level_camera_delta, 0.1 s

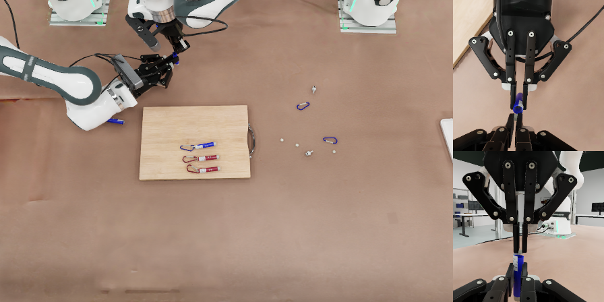R -161 943 618, 78 0 63, 63 0 -78, 13. L -144 907 629, 5 100 4, -63 0 78, 7. Camera 1030, 0 95 32, 100 0 0

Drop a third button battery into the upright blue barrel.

R500500500500500500487 L491504496499500501493
